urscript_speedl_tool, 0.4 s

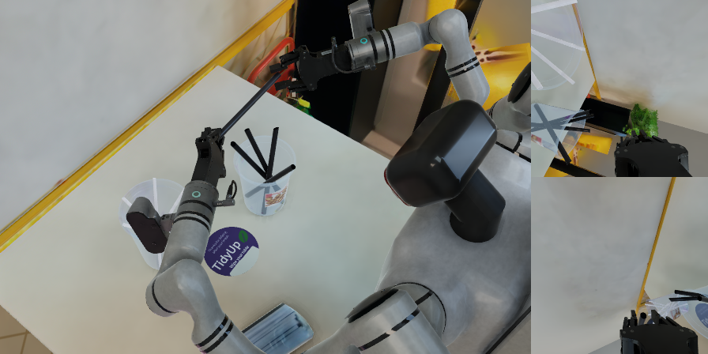R 31 778 796, -96 22 -18, 26 94 -22, 34. L -83 777 644, 12 16 98, -27 -95 19, 11. Camera 1088, 0 81 58, 100 0 0

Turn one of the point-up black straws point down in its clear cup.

speedl(in_tool([-0.005, 0.001, 0.015, 0.01, -0.01, 0.02]), a=5) # right
rq_move(227) # right
speedl(in_tool([0.000, 0.000, 0.000, 0.00, 0.00, 0.00]), a=5) # left
rq_move(226) # left
